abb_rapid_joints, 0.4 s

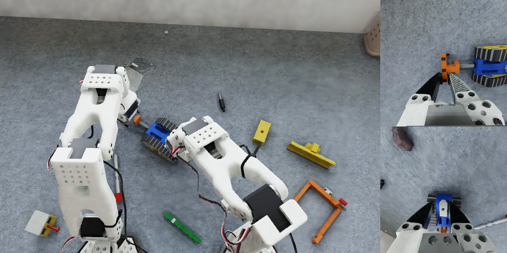R joints -35 3 25 47 116, 182 12 37, 21 14 -97, -82 56 -10, 14. L joints -4 31 -14 74 -118, 239 114 32, 0 0 -100, -50 -87 0, 7. Camera -2 0 553, 41 -1 -91, 3 -100 3
T_ROB_R: MoveAbsJ [-34.6,2.6,25.0,47.2,116.0], vmax, fine, tool0;
T_ROB_R: g_MoveTo 13.6;
T_ROB_L: MoveAbsJ [-3.6,30.5,-14.4,73.7,-118.2], vmax, fine, tool0;
T_ROB_L: g_MoveTo 7.1;

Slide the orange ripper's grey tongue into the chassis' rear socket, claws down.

T_ROB_R: g_MoveTo 0.0;
T_ROB_L: MoveAbsJ [-1.9,27.8,-9.7,71.8,-116.6], vmax, fine, tool0;
T_ROB_L: g_MoveTo 0.0;
